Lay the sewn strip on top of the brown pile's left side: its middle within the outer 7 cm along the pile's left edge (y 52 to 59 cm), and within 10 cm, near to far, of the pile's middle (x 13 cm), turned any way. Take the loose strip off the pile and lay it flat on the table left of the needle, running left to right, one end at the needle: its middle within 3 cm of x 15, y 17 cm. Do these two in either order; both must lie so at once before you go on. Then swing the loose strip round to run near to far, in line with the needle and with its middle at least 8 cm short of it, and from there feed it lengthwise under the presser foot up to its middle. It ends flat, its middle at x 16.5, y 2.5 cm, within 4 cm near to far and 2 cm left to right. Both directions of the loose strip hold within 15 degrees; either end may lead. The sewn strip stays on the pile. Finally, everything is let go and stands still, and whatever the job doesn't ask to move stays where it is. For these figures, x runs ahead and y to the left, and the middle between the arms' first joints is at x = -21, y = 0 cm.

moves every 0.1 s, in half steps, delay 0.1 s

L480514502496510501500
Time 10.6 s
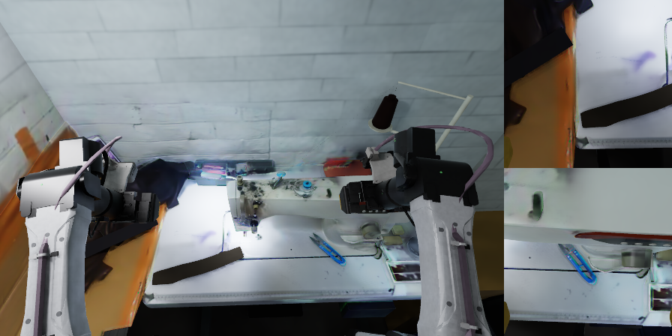C547 R567630343497587549600500506094 L427630338499589545600500502094

L460530502492518500500
L444546504487528500495
L444554506487540500495
L456546507490542499500
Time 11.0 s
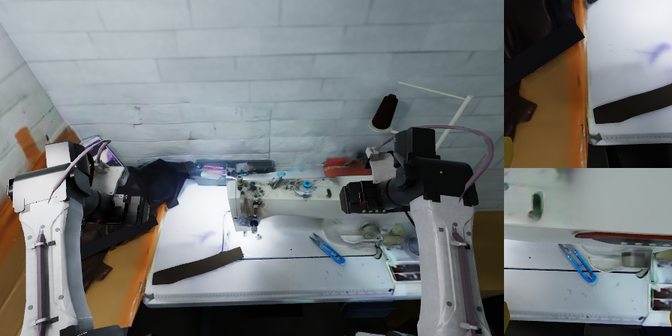C547 R567630343497587549600500506094 L418635338500592540600501498091

L456544507492544500500
L452544506492546500500
L452542506494542500500
L449540509494544500494
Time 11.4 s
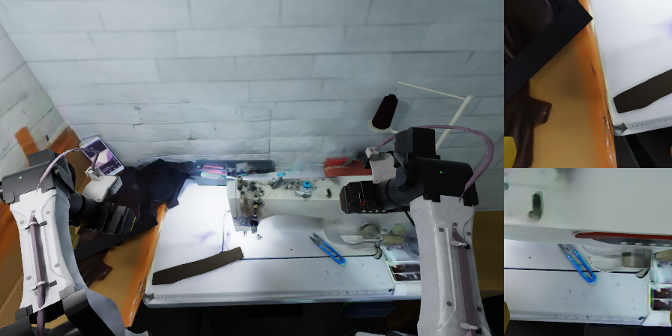C547 R567630343497587549600500506094 L408644338507595531598499482090

L446538513495546503494
L445530514499542504500
L443528516500542506500
L437528514500542506500
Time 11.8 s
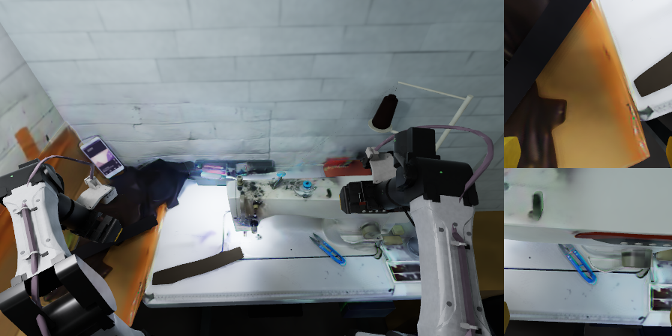C547 R567630343497587549600500506094 L399653339512597522593496465085

L440528513500540508500
L436534510497540510493
L432534510496542511493
L432530510496538511500
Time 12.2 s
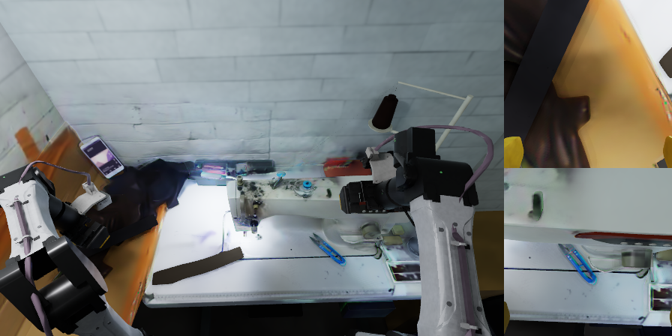C547 R567630343497587549600500506094 L390660340514598516586495449080

L431536508495538511500
L426536509495540511500
L429534507496538511500
L431536506496536511494
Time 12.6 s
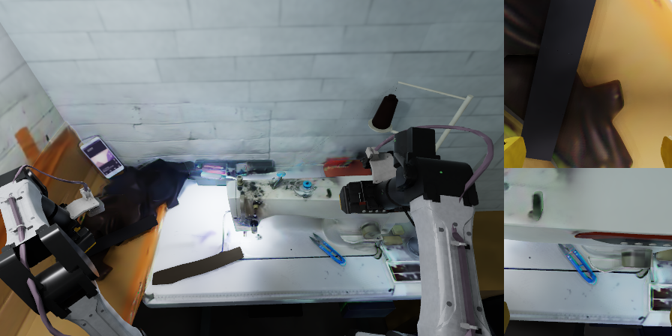C547 R567630343497587549600500506094 L379667341513599509576496435078

L437530506496534511494
L441526507498530512500
L450522507499526510500
L462512507501518509500
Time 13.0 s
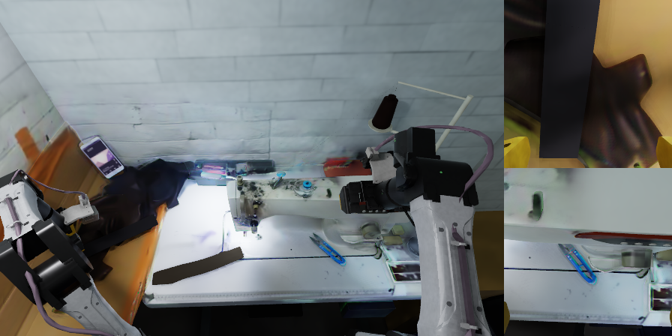C547 R567630343497587549600500506094 L371674341511599503565495424073

L466508508501516509500
L466506508502514507500
L466508508502512507500
L469510507502512507500
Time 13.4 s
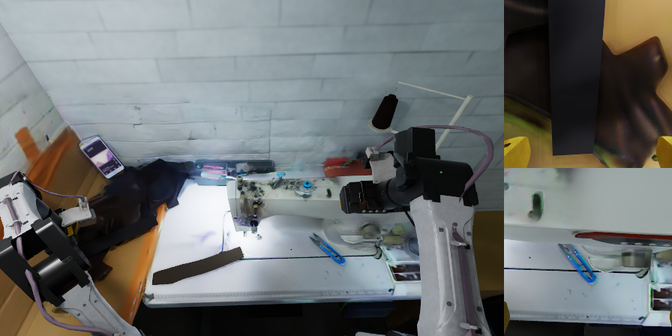C547 R567630343497587549600500506094 L368676341509600501560495420073

L471508506502510507500
L472506508503510505500
L470506508503510505500
L475506507503508505500
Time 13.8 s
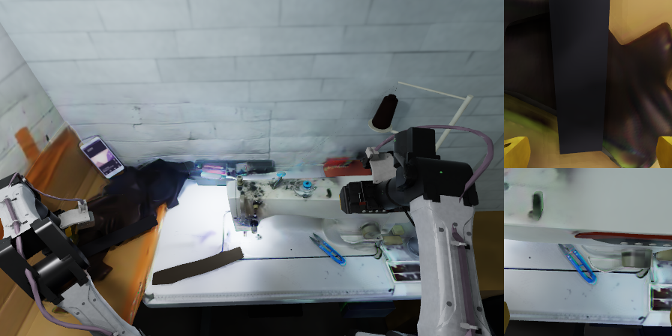C547 R567630343497587549600500506094 L365678341507600500556496417073

L481502507503506503500
L483498507503504503500
L486498506
L488500505
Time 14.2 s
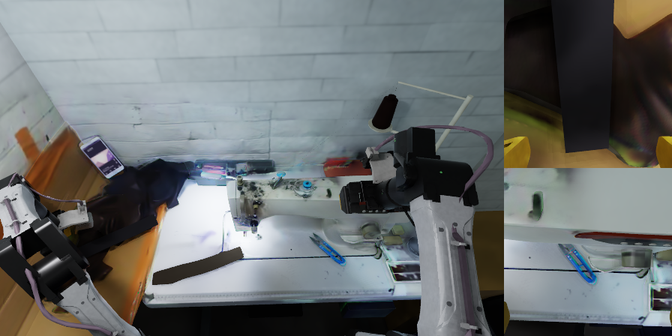C547 R567630343497587549600500506094 L364679342507600499554496416073

L488498505
L490498505
L494500505
hold
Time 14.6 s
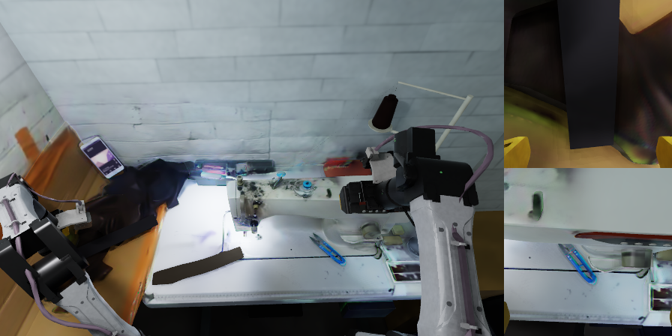C547 R567630343497587549600500506094 L362678342506600500554497416073

hold
L503520505499498504500
L506540506496498505500
L519558500491498503500
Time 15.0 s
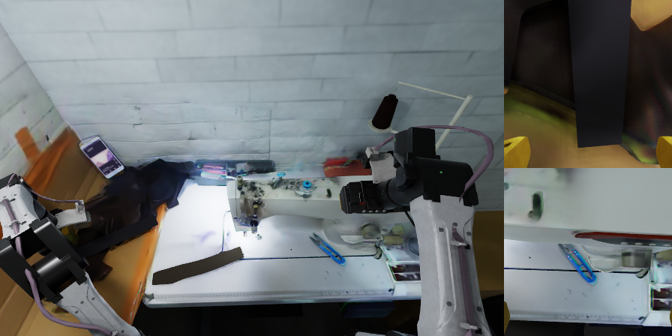C547 R567630343497587549600500506094 L361679343504600502553499415073

L527556494489496503500
L528538498491496501500
L524526497494496500500
L516520496
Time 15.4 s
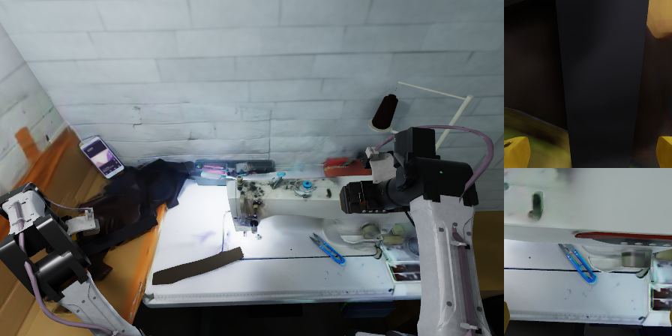C547 R567630343497587549600500506094 L362689343502600498554498416073

L514522494
L517518493
L517518493
L516518495
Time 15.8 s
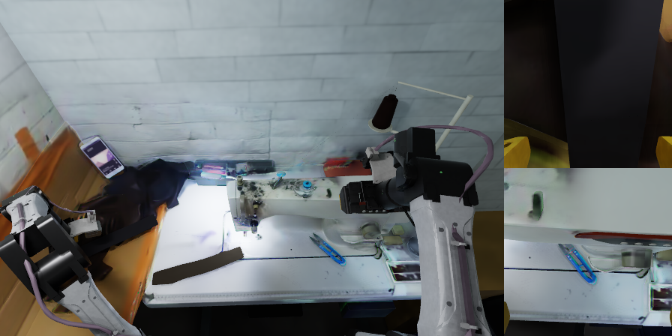C547 R567630343497587549600500506094 L362693343501600499554498416073

L516514495
L516516495
L516518495
L519516493
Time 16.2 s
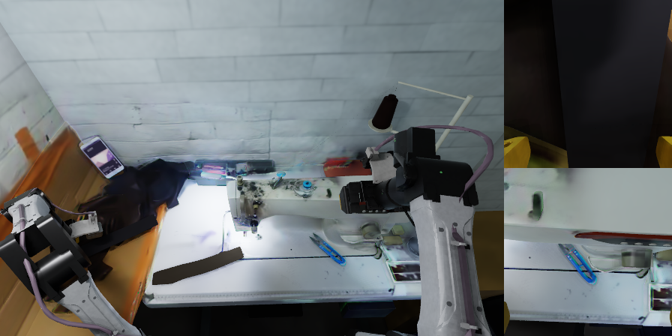C547 R567630343497587549600500506094 L361694343501600499554499416073

L519512493
L519508493
L519508493
L519508493
L519508493
L517508493
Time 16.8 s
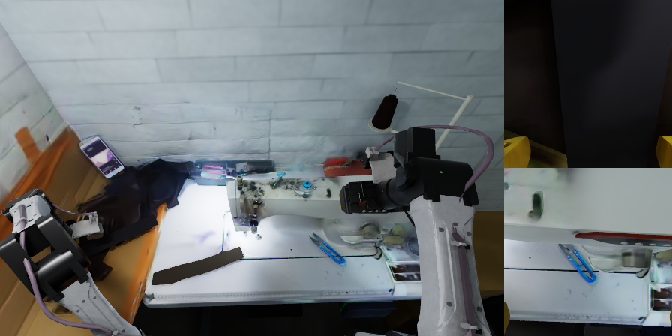C547 R567630343497587549600500506094 L361695343500600499555499416073

L517506493
L517506493
L516506495
L514506496
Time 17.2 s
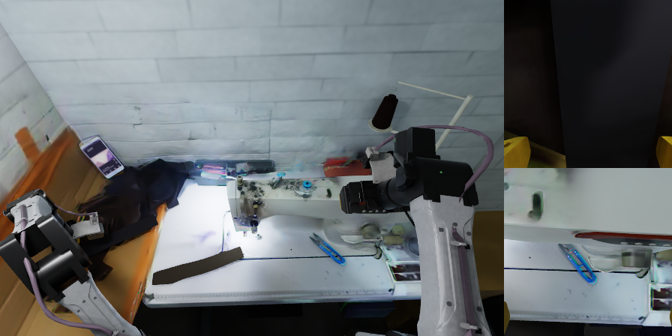C547 R567630343497587549600500506094 L362695343500600499555499417073

L514506496
L514506496
L512506495
L511506497
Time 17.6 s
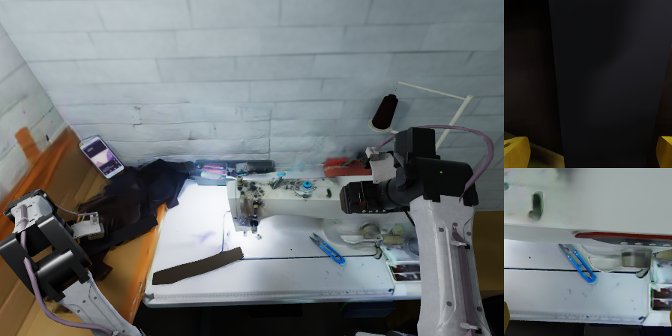C547 R567630343497587549600500506094 L362695343500600498556499417073

L511506497
L511506497499502497495
L511504497499502497495
L511506497499502497494
L509506499499502497494
L509506499499502497494
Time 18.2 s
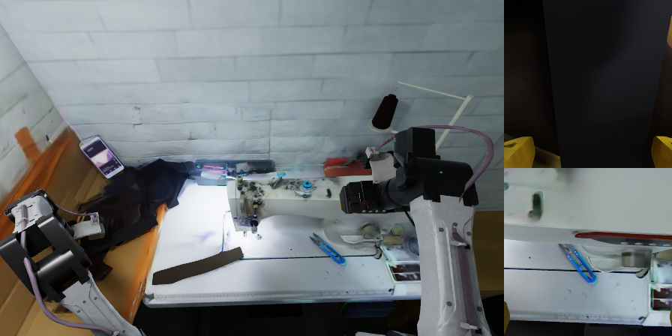C547 R567630343497587549600500506094 L362695343499600498555499417066

L509506499499502497494
L507506498499502497494
L507506498499502497494
L506506500499502497494
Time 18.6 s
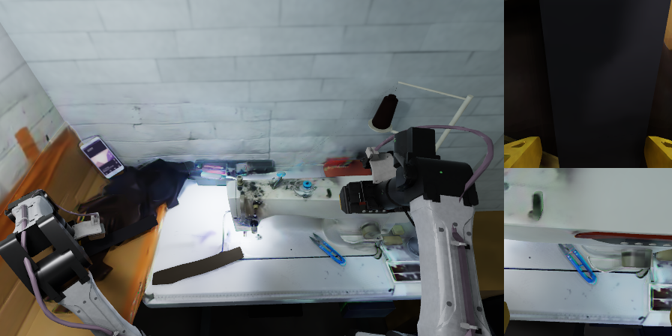C547 R567630343497587549600500506094 L363695343499600498555499417058

L506506500499502497494
L506506500499502497494
L504506499499502497494
L504506499499500497494
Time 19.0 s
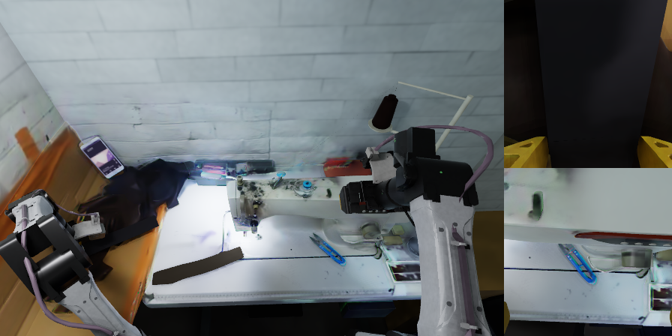C547 R567630343497587549600500506094 L363695343499600498555499417050

L504506499499500497494
L504506499499500497494
L504506499499502497495
L504506499499502497495
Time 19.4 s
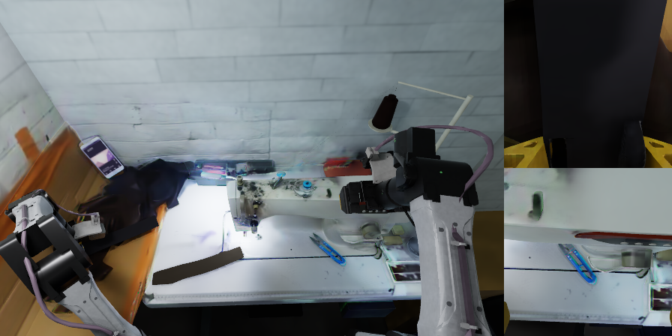C547 R567630343497587549600500506094 L363695343499600498555499417047

L504500499499500497507
L504494499
L504478499
L502464501
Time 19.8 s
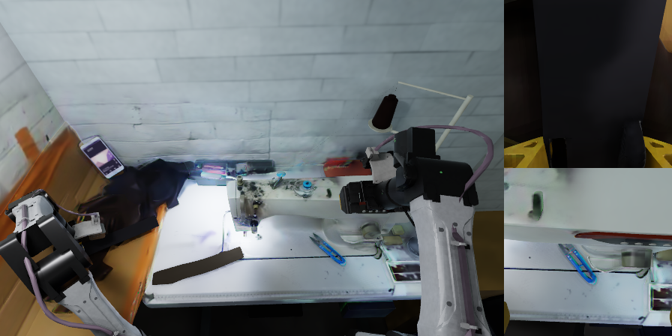C547 R567630343497587549600500506094 L363695343500600497555498417047

L496466505
L485470516506500506500
L481474519508500507500
L482476517508500507500
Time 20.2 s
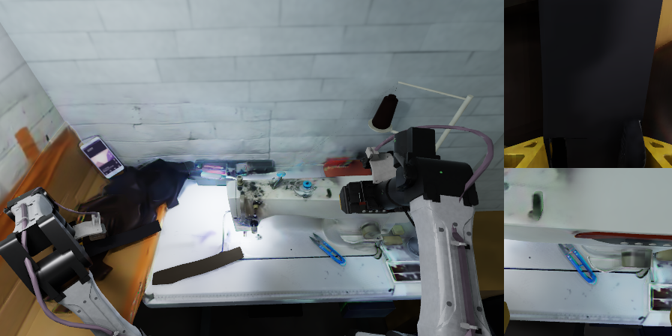C547 R567630343497587549600500506094 L366693341504600494555493417047

L482478517508500507500
L482478517508500507500
L485482514506500506500
L491490508
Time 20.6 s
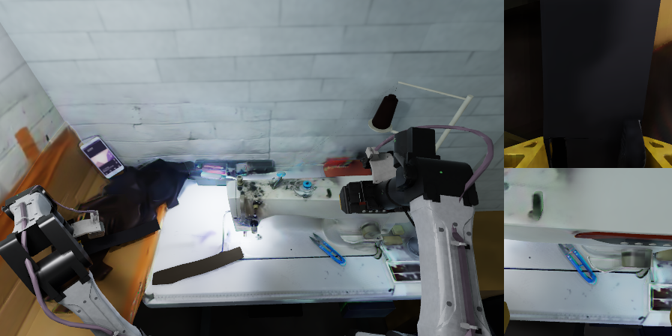C547 R567630343497587549600500506094 L364692342502600496555495417047

L497494503
L497496501
L497496501
L497496501
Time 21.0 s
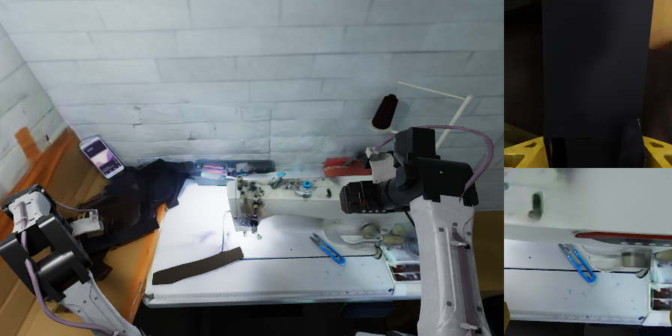C547 R567630343497587549600500506094 L364691343501600496555496417047

hold
hold
hold
L529502501498506506500
L558504501495512511500
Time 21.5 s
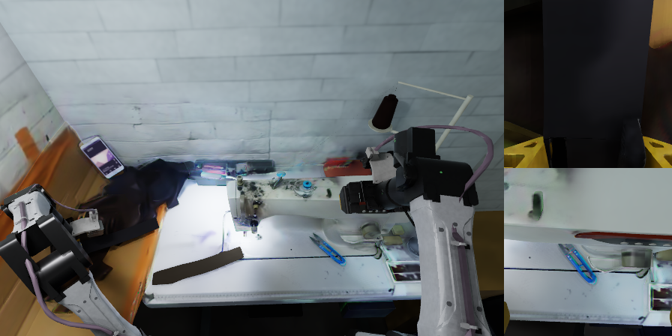C547 R567630343497587549600500506094 L364691343501600497555497416047

L562502496493512510500
L568492496494512513500
L566492495495508515500
L578498491491508516500
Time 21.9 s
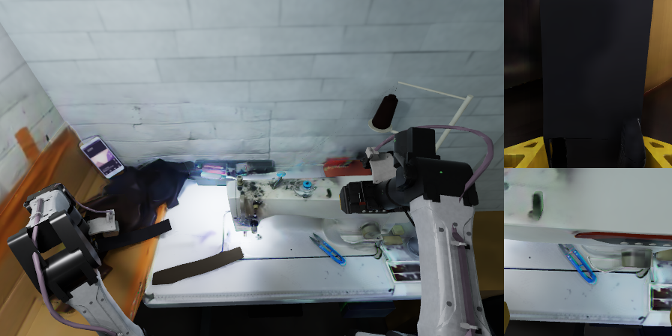C547 R567630343497587549600500506094 L374693345497600496548498412047

L558498495494506513500
L556500494494506513500
L562500496494506513500
L575502496494506513500
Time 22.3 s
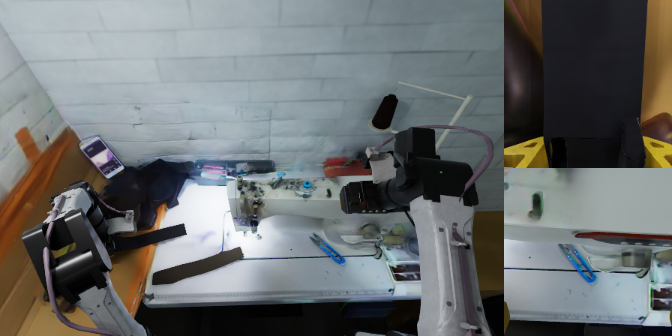C547 R567630343497587549600500506094 L386694347492600494542497409047

L557498497496504511500
L556500496497504510500
L559502497499506510500
L573504502500508508500
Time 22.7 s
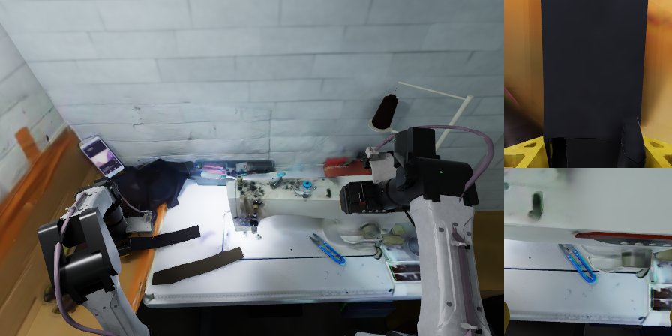C547 R567630343497587549600500506094 L397695349489599493536497407047

L582504505499512502500
L580504506503512499500
L574506506503510497500
L577506507504512495500
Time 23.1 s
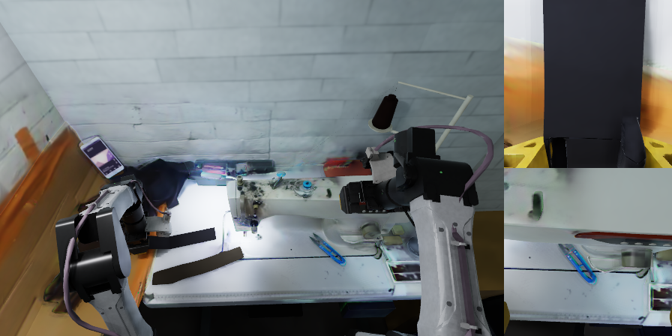C547 R567630343497587549600500506094 L410696352488599494527497404047

L581508508503512490500
L579508508503512490500
L570512505501510490500
L560514502501508490500
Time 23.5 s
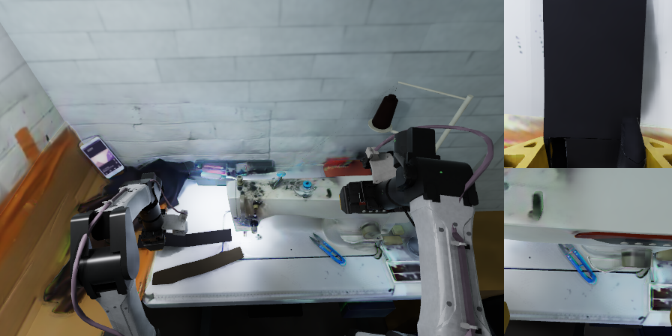C547 R567630343497587549600500506094 L423697355491600497518498402047

L549516498499506491500
L541518496498506493500
L533520494495504494500
L523520493495502496500
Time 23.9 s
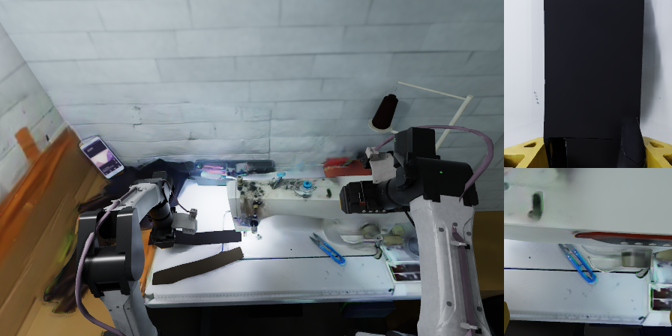C547 R567630343497587549600500506094 L430697357495600499513500401047

L519522491495502496500
L517524493495502496500
L518526495495502494500
L521528494495504494500
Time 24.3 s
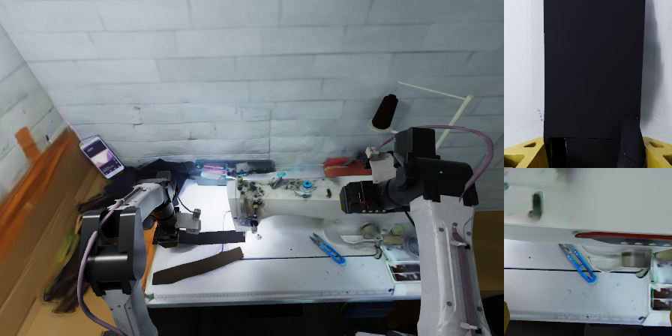C547 R567630343497587549600500506094 L433698358496600500511500401047

L521526494495504494500
L518522491495504496500
L512520489494502498500
L505520489
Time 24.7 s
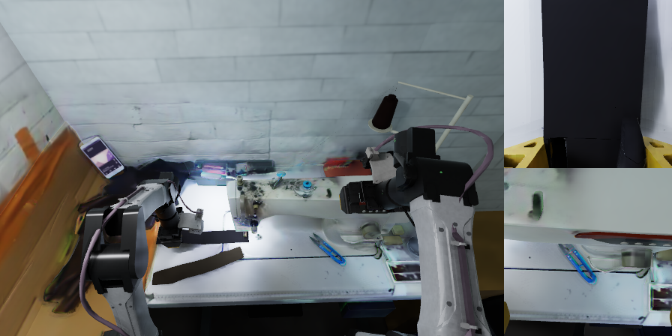C547 R567630343497587549600500506094 L435699359498600500510500400047

L505518489
L504518489
L504518489
L504516489
L504512489
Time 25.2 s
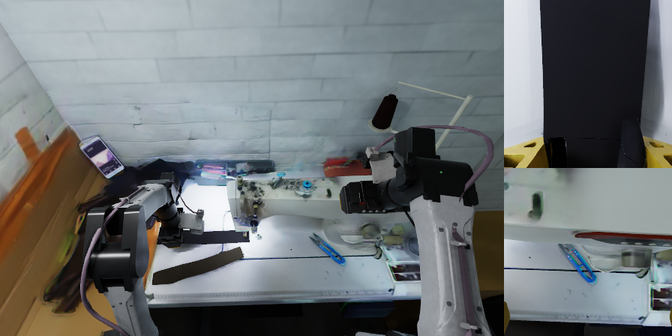C547 R567630343497587549600500506094 L435701359499600499510499400047

L502508492
L501504496
hold
hold
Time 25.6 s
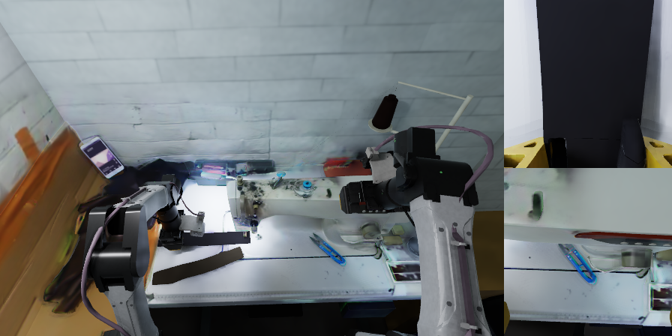C547 R567630343497587549600500506094 L436702358499600498509498400047

hold
L500500500500500500517
L500500500500500500517
L500500500500500500510
hold
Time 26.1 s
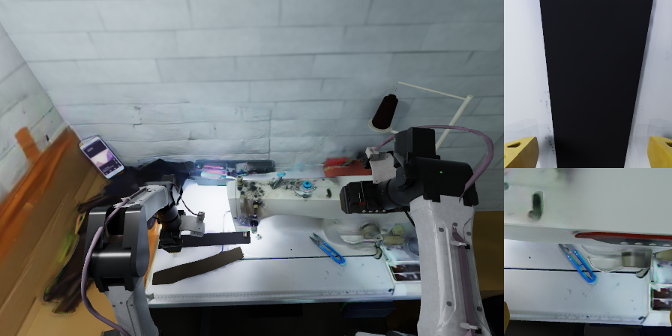C547 R567630343497587549600500506094 L436702358499600498509498400063

hold
hold
L500478500
L500456500
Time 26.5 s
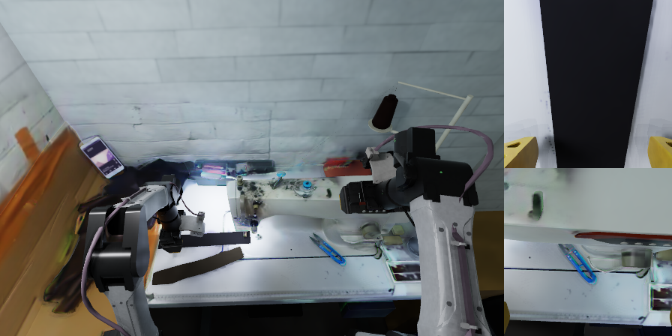C547 R567630343497587549600500506094 L436702358499600498509498400063

L499440491503496499500
L495426496511494499500
L491424476513488500500
L487428454515484500500
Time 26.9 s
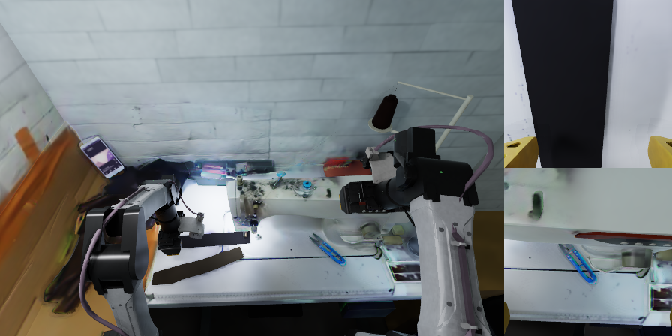C547 R567630343497587549600500506094 L436698353499600493511493401063

L488448444508484500500
L484462436506482502507
L482470438504480501507
L483472440506480502500
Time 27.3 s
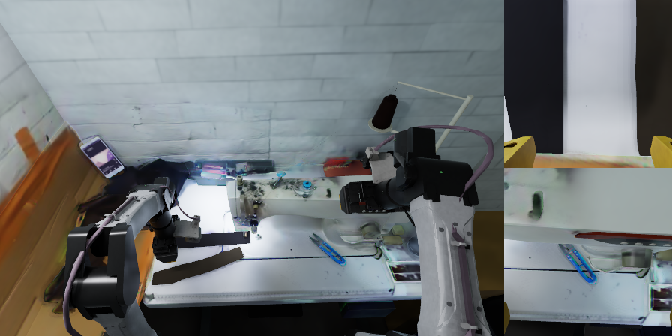C547 R567630343497587549600500506094 L436692344499600496517496402068

L484472451506484502500
L487476469506488502500
L487478475504490501500
L487480475504490501500
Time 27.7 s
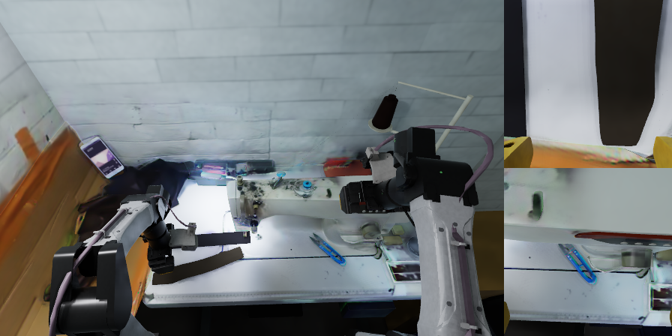C547 R567630343497587549600500506094 L435690337499600496523497403069

L487480473504490501500
L489480476506490502500
L490480478506492502500
L489482480504492501500
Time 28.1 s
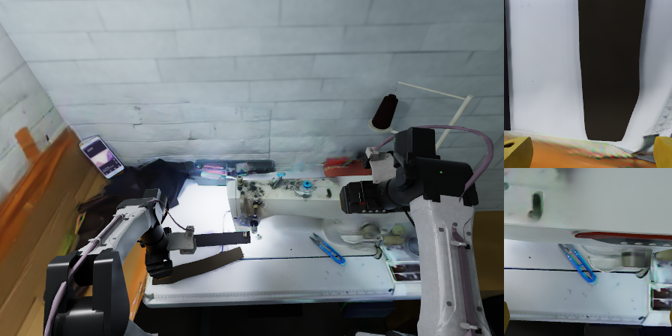C547 R567630343497587549600500506094 L434690333500600496526497404069

L488482479504492501500
L489482482504492501500
L490482486504494501500
L492484493504496501500
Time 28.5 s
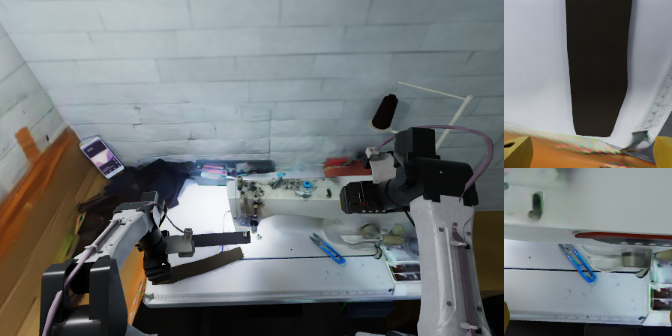C547 R567630343497587549600500506094 L434689331500600496529497404069

L491486495
L493486496
L493486496
L495488496
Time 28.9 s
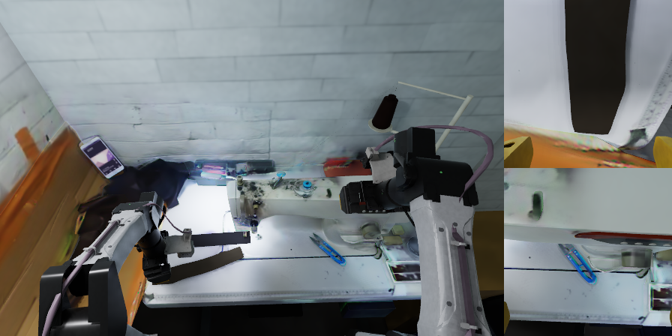C547 R567630343497587549600500506094 L433688330500600497529497404069

L494492498
L496498499
hold
hold
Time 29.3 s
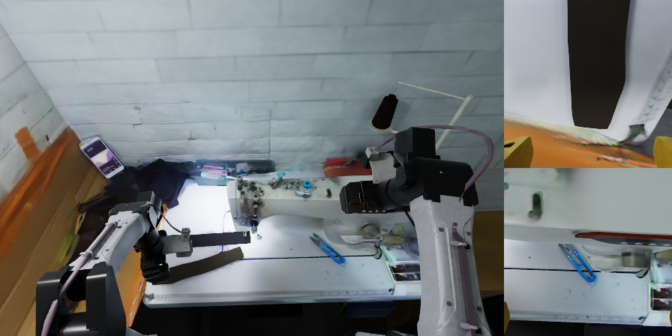C547 R567630343497587549600500506094 L433687330499600498530498405069

hold
L512522502
L524546503
L530558503
L533558502496502501500
L529552501494502500500
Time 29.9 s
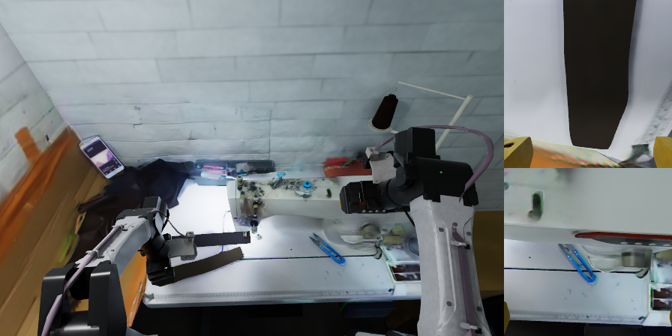C547 R567630343497587549600500506094 L435693330499600499530500405069

L518546501
L510540501
L506536500
L506530500
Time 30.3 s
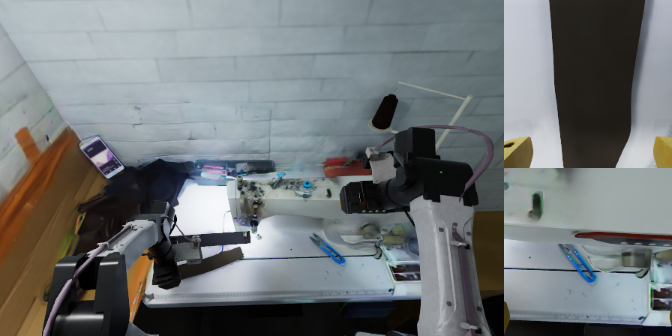C547 R567630343497587549600500506094 L437699330499600499530499405069

L506528500
L506528500
L506524500
L506524500
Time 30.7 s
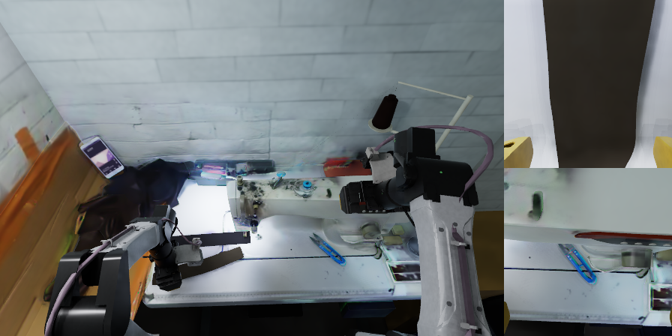C547 R567630343497587549600500506094 L437702330499600498531499405069

L506524500
L506520500
L507516498
L508512502
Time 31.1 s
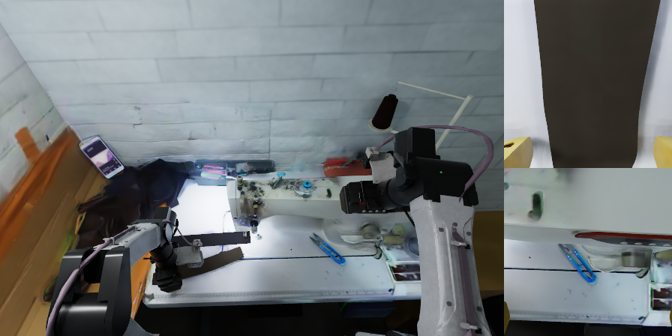C547 R567630343497587549600500506094 L437704330499600498531498405069

L508512502
L506512502
L506512502
L504510501
L504510499
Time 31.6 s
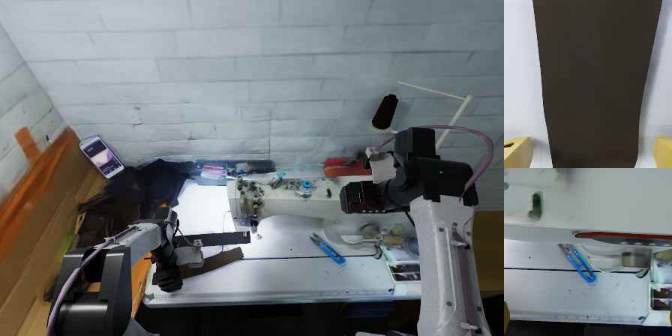C547 R567630343497587549600500506094 L438704330499600498530499405069

L504510499
L504510499496500499495
L504510499496500499495
L504508499496502499494
L506508495496502499494
